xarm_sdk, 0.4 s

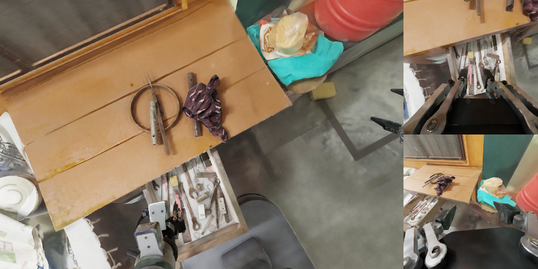R 293 -464 215, 75 29 -60, 35 -94 -1, 88. L 327 105 61, 36 -18 -91, -32 -95 6, 27. Camera 358 -12 751, 15 -8 -99, -49 -87 0
right.set_servo_cartesian([292.9, -464.5, 214.7, -178.9, -53.4, 19.8])
right.set_gripper_position(850)
left.set_servo_cartesian([327.1, 105.2, 60.9, 176.4, -23.6, -17.1])
left.set_gripper_position(257)

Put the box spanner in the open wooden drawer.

left.set_servo_cartesian([447.7, 102.3, 95.1, 159.4, -19.2, -14.1])
left.set_gripper_position(325)
